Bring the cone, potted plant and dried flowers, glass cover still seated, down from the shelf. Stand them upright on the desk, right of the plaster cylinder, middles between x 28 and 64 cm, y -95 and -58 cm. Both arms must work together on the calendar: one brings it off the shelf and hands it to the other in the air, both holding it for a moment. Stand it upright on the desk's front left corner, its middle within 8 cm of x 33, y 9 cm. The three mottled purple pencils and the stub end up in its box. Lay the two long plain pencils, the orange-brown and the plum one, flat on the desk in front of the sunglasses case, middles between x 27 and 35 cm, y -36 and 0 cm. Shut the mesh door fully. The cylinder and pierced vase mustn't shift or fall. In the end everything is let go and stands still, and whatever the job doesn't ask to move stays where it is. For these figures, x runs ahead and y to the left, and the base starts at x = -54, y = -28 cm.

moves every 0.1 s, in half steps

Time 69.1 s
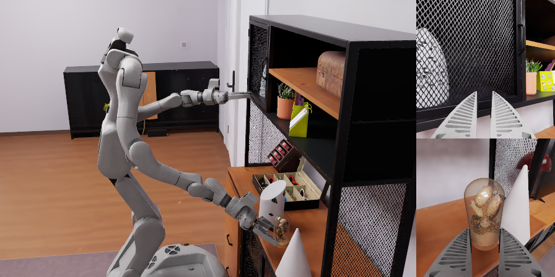C520 R570736599582546466461501408062e425654628 L551627769596488474474498404029e385652783 E500530

R504528499
R504530499500502500490
R502530499
R504520499500502498490
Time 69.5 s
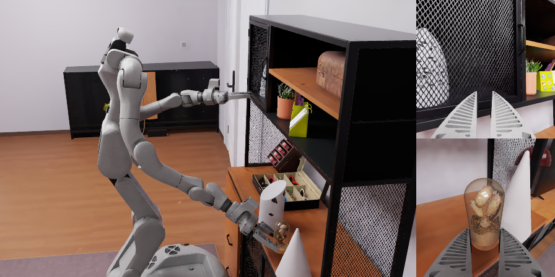C520 R570742598581547465460501408062e428655632 L551627769596488474474498404029e385652783 E500530

R504518501
R503520503
R503522503
R503518503
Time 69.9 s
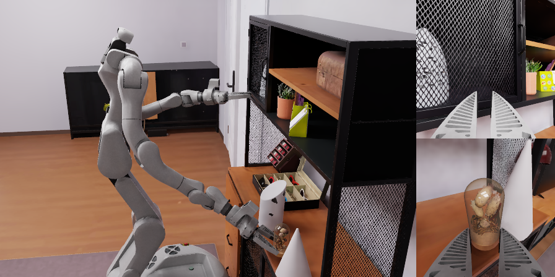C520 R570746598581546465459502409062e432655635 L551627769596488474474498404029e385652783 E500530

R503516503
R503514503
R503512503
R503510503
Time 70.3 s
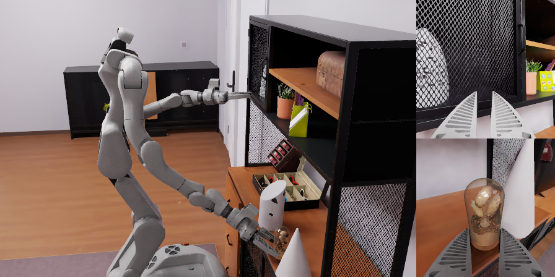C520 R571749598581546465459502409062e434656638 L551627769596488474474498404029e385652783 E500530

R503510503
R503510503
R503510503
R503510503
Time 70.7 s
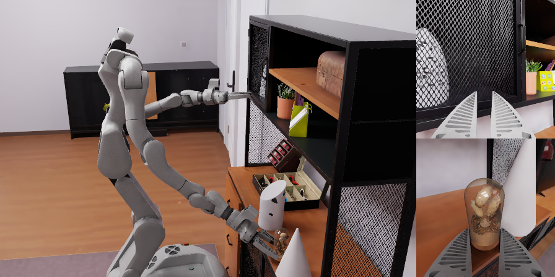C520 R571751598581546465459502409062e437655640 L551627769596488474474498404029e385652783 E500530

R503510503
R503508503
R503508503
R503508503
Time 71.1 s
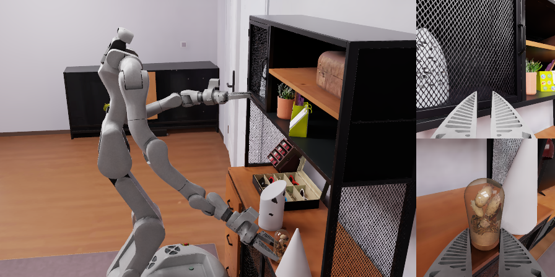C520 R571753598581546465459502409062e440655642 L551627769596488474474498404029e385652783 E500530

R503510503
R503504503
R501504504
R499508504
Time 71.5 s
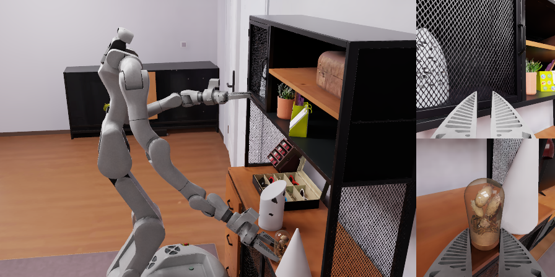C520 R571753598582546464459502409062e442655643 L551627769596488474474498404029e385652783 E500530

R499508504
R499506504
R497506503
R497508503
R497508503
